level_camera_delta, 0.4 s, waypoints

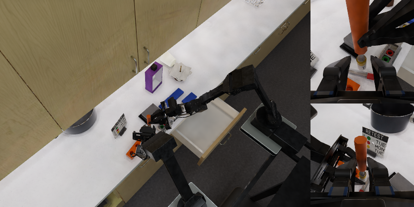R -13 1094 551, -93 33 -15, -15 2 99, 19. L -19 1165 550, 9 42 90, 99 1 -11, 39. Camera 1264, 1 86 51, 100 -1 0

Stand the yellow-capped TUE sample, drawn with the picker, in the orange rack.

R500500500500500500488 L501505499499500500499
